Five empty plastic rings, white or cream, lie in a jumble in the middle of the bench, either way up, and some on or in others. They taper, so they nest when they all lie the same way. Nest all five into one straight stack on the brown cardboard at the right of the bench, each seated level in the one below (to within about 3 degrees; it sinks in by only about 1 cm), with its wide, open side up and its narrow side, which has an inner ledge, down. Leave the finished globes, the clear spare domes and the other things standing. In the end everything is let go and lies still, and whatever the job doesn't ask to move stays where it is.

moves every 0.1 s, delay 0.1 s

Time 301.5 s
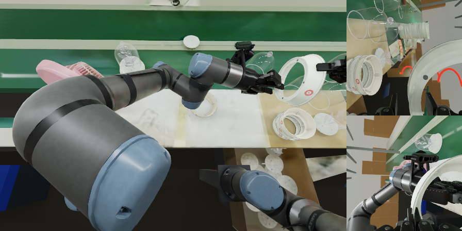C571 R594577311405528517529596504004 L592612314596527489526404488041

L472490503
L484493501
L492496501
L496497500
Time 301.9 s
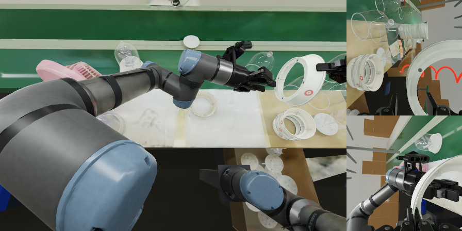C571 R594577311405527517529596504004 L584609315596527489526404488041

L498498500
L499498500
hold
hold
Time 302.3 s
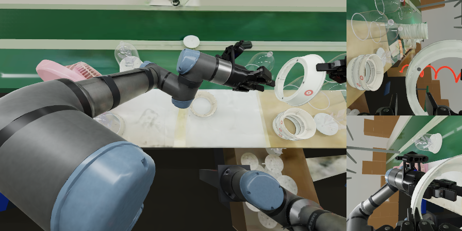C571 R594577311405527517529596504004 L583609315596527489526404488041

hold
R501502499501500499497
R502507497504498497497
R505515494508496494497
R508526489514493490497
R511537484519490486497
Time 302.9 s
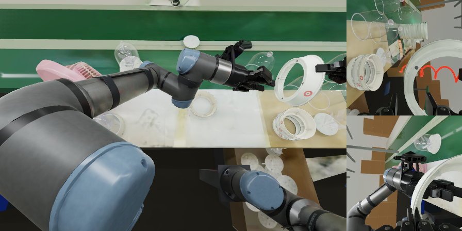C571 R595579310406529516531595509004 L583608315596527489526404488041

R516548480525487482497
R520558477529484478497
R526568475533481474497
R532575474536479470497
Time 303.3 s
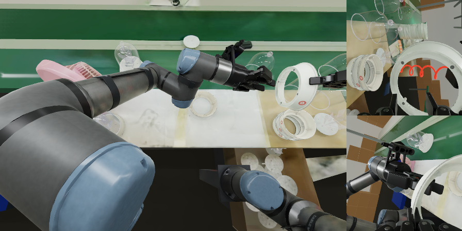C571 R598589306409539514541587528004 L583608315596527489526404488041

R538581473537476467497
R544585473538474464497
R549587473537472461497
R555587474536471459497
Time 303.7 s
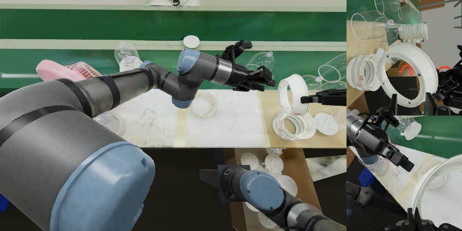C571 R606608300419558512552561560004 L583609315596527489526404488041

R560585474534470457497
R564580475532470456497
R566574475529470456497
R567566475525471456497
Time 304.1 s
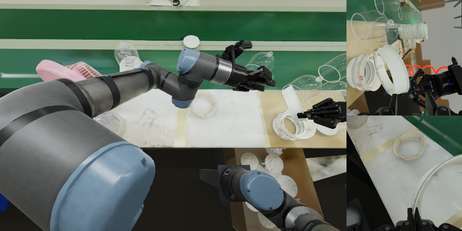C571 R620629294440579515549521585004 L583609315596527489526404488041

R567557475521472457497
R565549476518474458497
R561540476514477460497
R556532477511479464497
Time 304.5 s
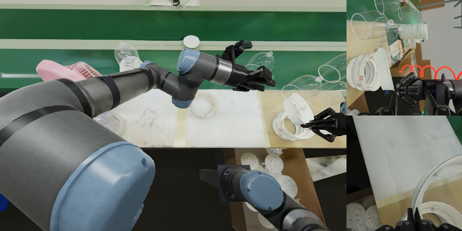C571 R635643288467592521529489595004 L583609315596527489526404488041

R549525478508482467497
R542518481506485472497
R533513484504489477497
R524508488503492484497
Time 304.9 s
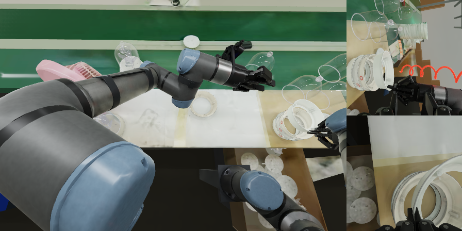C571 R649651282492596525507475597004 L583609315596527489526404488041

R515504492502495490497
R509502495501497494497
R505501497500499497497
R503500498
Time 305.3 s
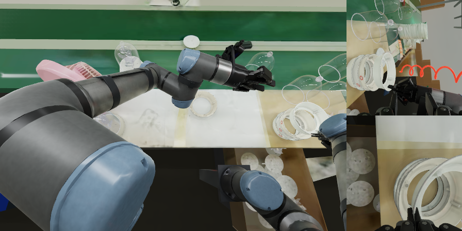C571 R652652280499596526501474596004 L583609315596527489526404488041

hold
hold
hold
hold
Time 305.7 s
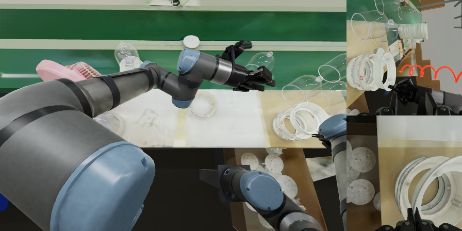C571 R653652280499597526501474597004 L583609315596527489526404488041

R500509501
R500527501
R499537500499500500497
R499533500
R499524500
R499514500
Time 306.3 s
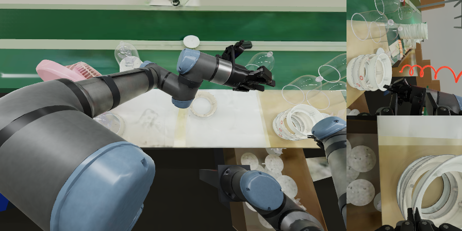C571 R653659280500597526501474597004 L583609315596527489526404488041

R499508500
R499504500
R499502500
hold
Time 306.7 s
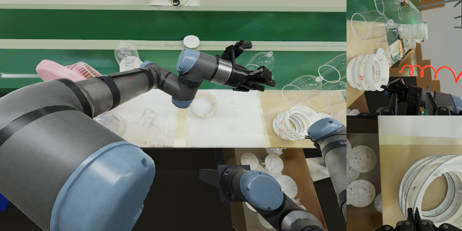C571 R653661280500597525501475597004 L583609315596527489526404488041

hold
R500499500500500500528
R500499500500500500528
R500499500500500500528
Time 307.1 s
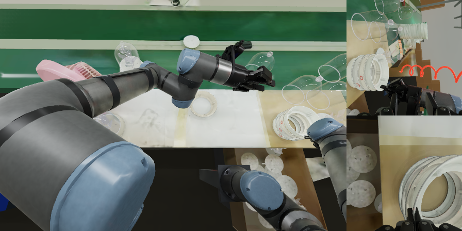C571 R652661280500597525501475597004 L583609315596527489526404488041

R500499500500500500528
R500493499500500500516
R501488498
R501483496
